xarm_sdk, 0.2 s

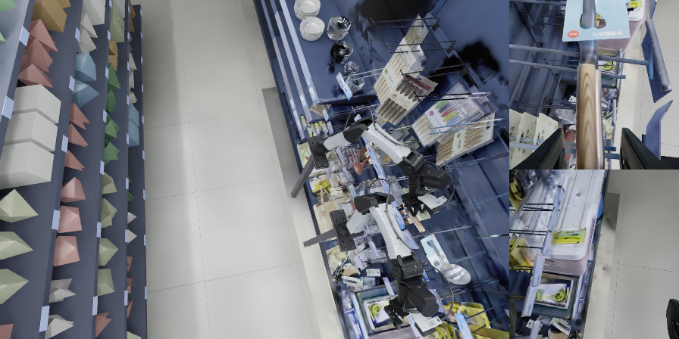R 29 -597 562, 12 -76 -64, -99 -16 0, 98. L 238 -234 546, 14 -74 -66, -98 -19 0, 37. Camera -482 -313 1570, 7 36 -93, 98 -18 0
right.set_servo_cartesian([29.1, -597.2, 561.5, 179.9, -50.4, -80.5])
right.set_gripper_position(850)
left.set_servo_cartesian([238.3, -234.5, 546.4, 179.8, -48.7, -78.9])
left.set_gripper_position(325)

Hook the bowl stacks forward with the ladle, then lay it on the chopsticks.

right.set_servo_cartesian([29.1, -597.2, 561.5, 179.9, -50.4, -80.4])
left.set_servo_cartesian([239.1, -236.4, 544.8, 179.8, -48.8, -78.8])
left.set_gripper_position(315)
